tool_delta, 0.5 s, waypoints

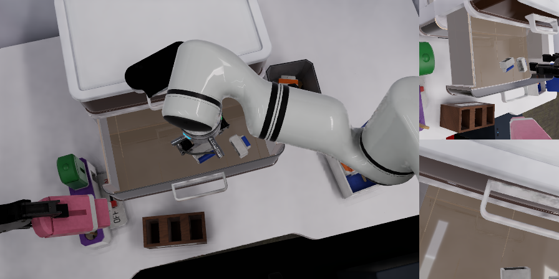R -11 752 219, 2 99 15, 86 -9 51, 54. L -225 643 74, 70 70 14, 69 -71 14, 33. Camera 978, 0 96 28, 100 0 0

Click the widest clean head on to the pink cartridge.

R490491591500500500500 L500500500500500500468
